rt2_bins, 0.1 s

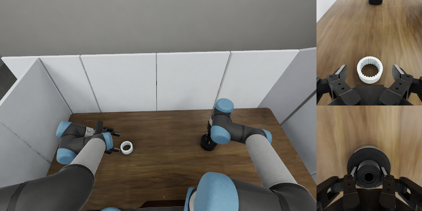R 381 -252 67, 0 0 -100, -100 5 0, 41. L 378 262 85, 6 -77 -64, -100 -8 0, 85. Camera -84 60 912, 66 -3 -75, -6 -100 -1

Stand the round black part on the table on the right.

0 128 128 128 128 128 128 251 128 128 128 128 128 128 0
